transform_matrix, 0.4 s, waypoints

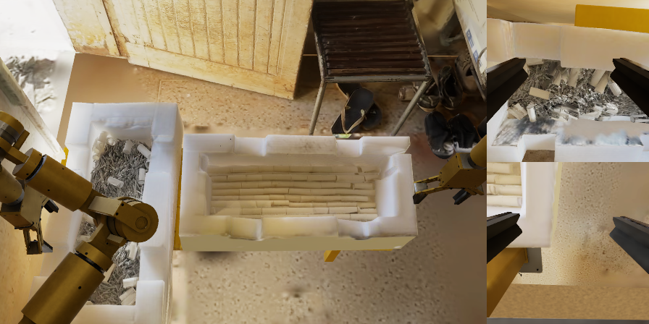R 430 -456 30, 0 2 -100, -1 -100 -2, 91. L 352 504 30, 1 2 -100, 100 4 1, 88. Camera -14 50 1099, 46 -1 -89, 0 -100 1
right matrix: 1.000 -0.005 0.002 0.430 -0.005 -1.000 0.017 -0.456 0.002 -0.017 -1.000 0.030; gripper: 0.091
left matrix: -0.043 0.999 0.014 0.352 0.999 0.043 0.019 0.504 0.018 0.015 -1.000 0.030; gripper: 0.088

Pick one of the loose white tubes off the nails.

right matrix: 1.000 -0.005 0.003 0.430 -0.005 -1.000 0.017 -0.456 0.003 -0.017 -1.000 0.030
left matrix: 0.157 0.988 0.004 0.436 0.988 -0.157 0.010 0.454 0.010 0.003 -1.000 0.010; gripper: 0.060
